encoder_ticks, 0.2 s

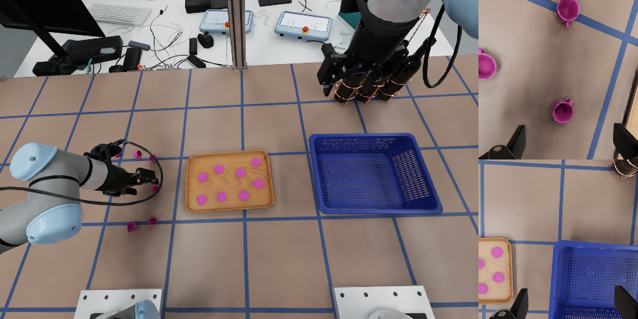R joints 90 -84 85 -94 -92 -4, 552 -247 330, 3 -3 -100, 6 -100 3, 87. L joints -67 -90 -137 -43 73 5, 420 322 63, 9 -27 -96, 28 -92 29, 88. Camera 225 -13 697, 41 3 -91, -2 -100 -5
3073,1092,3013,981,1000,2002,87,1284,1023,495,1555,2879,2110,88

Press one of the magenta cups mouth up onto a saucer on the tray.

3073,1092,3013,981,1000,2002,88,1286,1022,491,1557,2878,2109,88
